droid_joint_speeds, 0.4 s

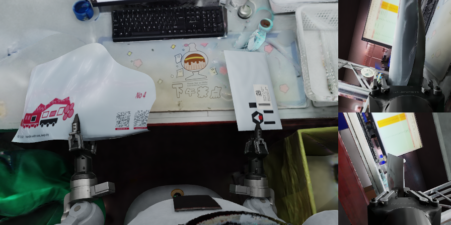R joints -105 72 15 90 -57 -2 54, 339 -264 60, 98 -9 15, -17 -32 93, 12. L joints 121 -50 -18 -121 37 25 -39, 348 299 149, 99 8 -9, -6 -30 -95, 59. Camera 93 42 1003, 30 -1 -95, -4 -100 0

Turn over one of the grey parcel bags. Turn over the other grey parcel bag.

[0.11, -0.04, -0.09, -0.21, -0.12, -0.23, 0.16, 1.00, -0.29, -0.34, 0.23, 0.44, 0.47, 0.13, -0.06, 0.82]
